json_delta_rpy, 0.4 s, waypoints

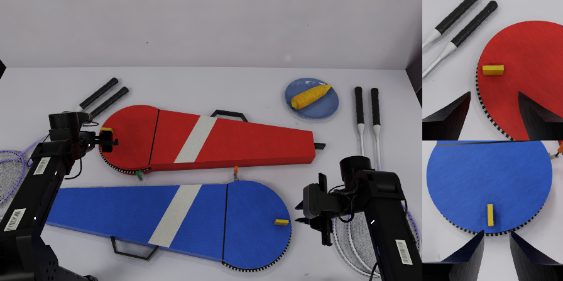R 202 -230 125, 6 52 -85, 99 -13 -1, 30. L 431 341 115, 66 -4 -75, -5 -100 0, 61. Camera -41 -2 880, 52 1 -85, 1 -100 0

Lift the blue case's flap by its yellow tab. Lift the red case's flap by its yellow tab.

{"right": {"position": {"x": -12.7, "y": -6.6, "z": 2.0}, "rotation": {"roll": 2.0, "pitch": -0.5, "yaw": 2.6}, "grip": 0.34}, "left": {"position": {"x": 12.5, "y": 7.4, "z": 4.1}, "rotation": {"roll": 0.0, "pitch": -2.6, "yaw": 0.8}, "grip": 0.68}}
